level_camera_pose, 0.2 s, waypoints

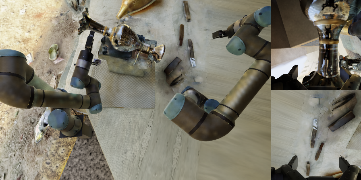R 492 702 652, -3 87 49, -100 1 -8, 88. L -262 682 657, 21 -19 96, -31 92 25, 87. Camera 1142, -1 91 41, 100 2 0
R623676413497587549400501492088 L435670414521481596469592525087

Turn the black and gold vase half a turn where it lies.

L435668411521481596468591525088
